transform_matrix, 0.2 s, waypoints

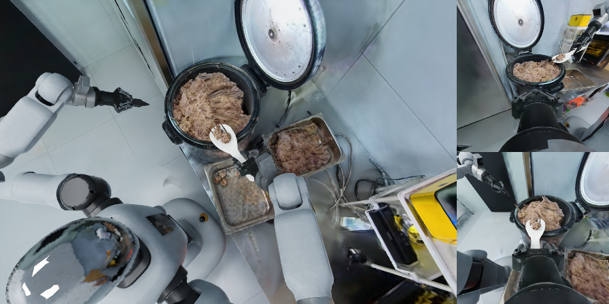R 414 -3 347, 11 67 -73, 97 -24 -7, 35. L 329 396 327, 65 -51 -57, -61 -79 0, 0. Camera 223 -134 1219, 20 18 -96, 68 -73 0
right matrix: 0.219 0.969 0.111 0.414 0.704 -0.236 0.670 -0.003 0.676 -0.069 -0.734 0.347; gripper: 0.035
left matrix: 0.452 -0.614 0.647 0.329 -0.349 -0.789 -0.505 0.396 0.821 0.002 -0.571 0.327; gripper: 0.000

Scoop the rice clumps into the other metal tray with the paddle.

right matrix: 0.200 0.975 0.093 0.413 0.709 -0.210 0.673 -0.044 0.676 -0.069 -0.734 0.347; gripper: 0.000
left matrix: 0.452 -0.615 0.646 0.329 -0.350 -0.788 -0.506 0.395 0.821 0.002 -0.571 0.327
